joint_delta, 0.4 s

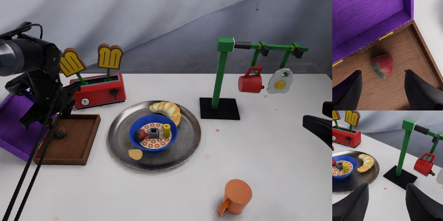R joints -25 53 -24 81 57 -111, 265 -249 247, 82 47 -32, 53 -84 10, 41. L joints -10 121 -91 14 60 -72, 441 290 70, 14 22 -97, 85 -52 0, 47. Camera 17 -5 497, 73 0 -68, -1 -100 -1

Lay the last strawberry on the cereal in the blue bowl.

R500500500500500500501 L506526526508452488501
